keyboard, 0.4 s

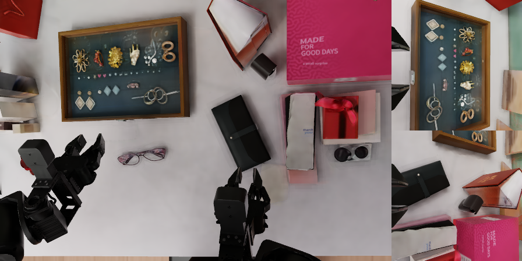R -91 708 -105, 0 77 64, 100 0 -1, 25. L -458 725 -38, -2 77 64, 100 -1 4, 43. Camera 876, -27 96 -2, 96 27 0

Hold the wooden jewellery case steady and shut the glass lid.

esc
